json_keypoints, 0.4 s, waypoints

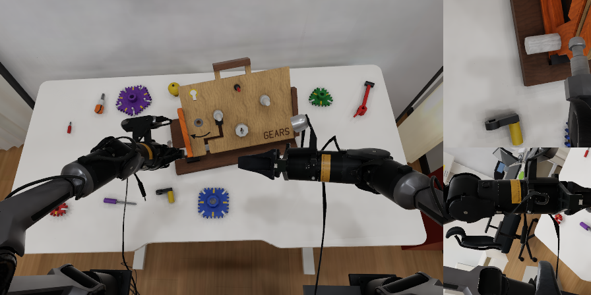R 234 -24 320, 13 97 -20, 39 -23 -89, 39. L 305 180 180, 39 -12 -91, 4 -99 15, 9. Camera 14 -10 873, 41 6 -91, 2 -100 -6
{"right": {"points": [218.0, -140.1, 343.5, 222.5, -16.6, 346.3, 245.5, -30.4, 293.5]}, "left": {"points": [258.7, 195.3, 290.1, 305.6, 166.0, 182.6, 304.5, 194.8, 178.2]}}

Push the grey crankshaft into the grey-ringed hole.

{"right": {"points": [217.9, -140.1, 343.5, 222.2, -16.5, 346.7, 245.6, -30.6, 292.9]}, "left": {"points": [342.9, 147.2, 307.6, 366.3, 104.0, 197.6, 357.9, 120.9, 191.0]}}
